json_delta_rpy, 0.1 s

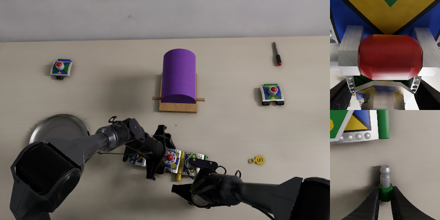R 121 -79 15, -2 -1 -100, -23 -97 1, 14. L 238 13 27, -9 -49 -87, 98 -19 1, 72. Camera 10 -1 872, 43 3 -90, 1 -100 -3

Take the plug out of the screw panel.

{"right": {"grip": 0.00}, "left": {"position": {"x": 0.2, "y": 0.0, "z": 0.3}, "grip": 0.32}}
